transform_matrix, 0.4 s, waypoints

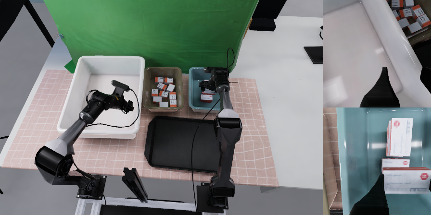R 523 -281 125, 28 0 -96, -1 -100 0, 67. L 346 154 214, 47 -21 -86, -39 -92 1, 54. Camera -142 -46 1029, 51 3 -86, 6 -100 1
right matrix: 0.959 -0.008 0.283 0.523 -0.009 -1.000 0.002 -0.281 0.283 -0.005 -0.959 0.125; gripper: 0.067
left matrix: 0.789 -0.392 0.473 0.346 -0.333 -0.920 -0.206 0.154 0.516 0.006 -0.857 0.214; gripper: 0.054

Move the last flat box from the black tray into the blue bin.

right matrix: 0.971 -0.028 0.237 0.530 -0.024 -0.999 -0.021 -0.280 0.237 0.015 -0.971 0.077; gripper: 0.051
left matrix: 0.789 -0.392 0.473 0.346 -0.333 -0.920 -0.207 0.154 0.516 0.006 -0.856 0.214; gripper: 0.055
